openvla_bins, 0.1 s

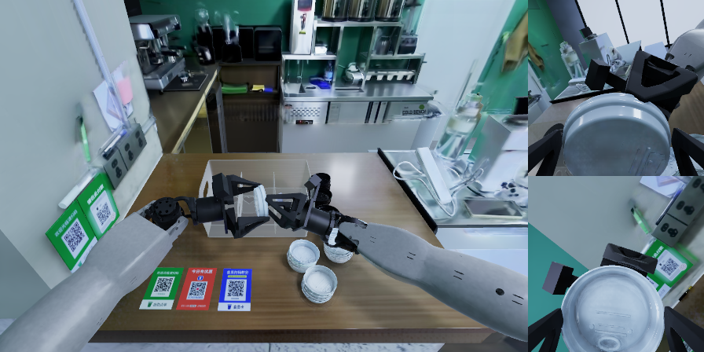R 10 63 613, -93 -36 -4, -15 30 94, 80. L -8 61 610, 98 -12 17, 20 80 -57, 89. Base. Camera 635, 0 -81 -58

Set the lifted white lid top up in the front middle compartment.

128 128 128 128 128 128 214 129 127 127 129 128 128 235 128 128 128
